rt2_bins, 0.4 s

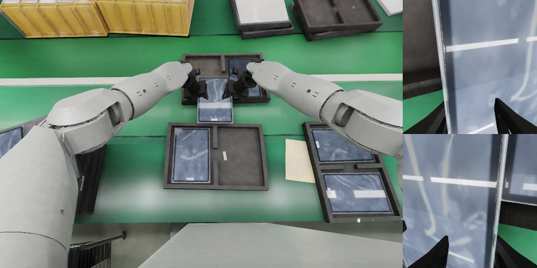R 662 -71 77, 1 40 -92, -2 -91 -40, 47. L 660 50 73, -1 -40 -92, -2 -92 40, 47. Base. Head 0 68. Camera 159 61 885, 37 -1 -93, 0 -100 0

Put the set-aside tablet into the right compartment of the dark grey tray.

0 127 150 145 143 129 130 126 124 106 145 114 131 127 125 128 128 128 128 128
